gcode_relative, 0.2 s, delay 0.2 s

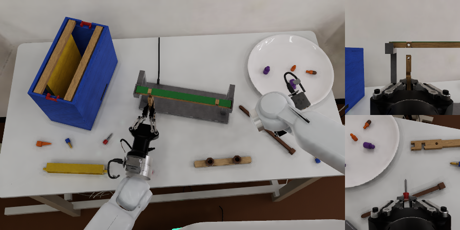R 510 -319 75, 25 -29 -92, -91 -39 -12, 12. L 570 84 135, 98 -21 0, -21 -98 0, 10. Camera 108 26 1081, 40 -1 -91, -2 -100 0

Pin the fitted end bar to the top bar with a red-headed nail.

T1 G91 G1 X-7.9 Y27.9 Z10.5 A1.6 B-2.5 C3.1 S0.0
T2 G91 G1 X0.0 Y0.0 Z0.0 A0.0 B0.0 C0.0 S0.0
